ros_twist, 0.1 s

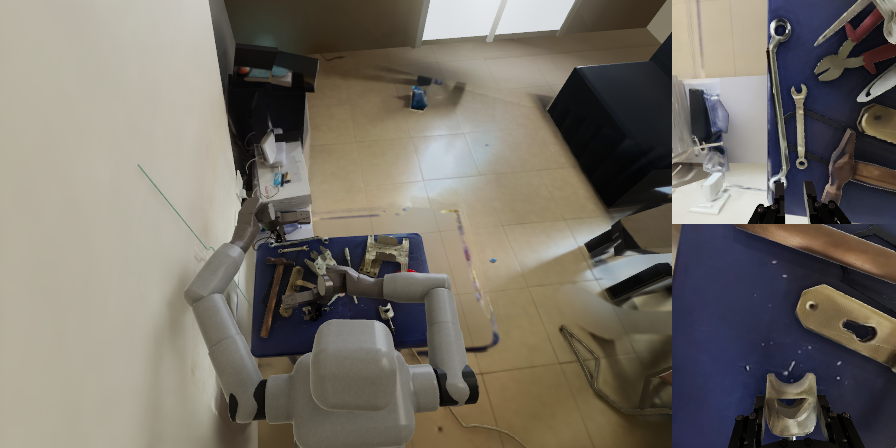R 328 114 26, -5 34 -94, 99 16 0, 47. L 604 207 126, 15 -16 -97, -99 -7 -15, 18. Camera -83 26 1348, 51 -2 -86, -6 -100 -2

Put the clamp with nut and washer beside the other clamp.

right_twist: {linear: {x: -0.004, y: -0.002, z: 0.043}, angular: {x: 0.00, y: 0.00, z: 0.00}}
right_gripper: {position: 0.002}
left_twist: {linear: {x: 0.000, y: 0.000, z: 0.000}, angular: {x: 0.00, y: 0.00, z: 0.00}}
left_gripper: {position: 0.017}
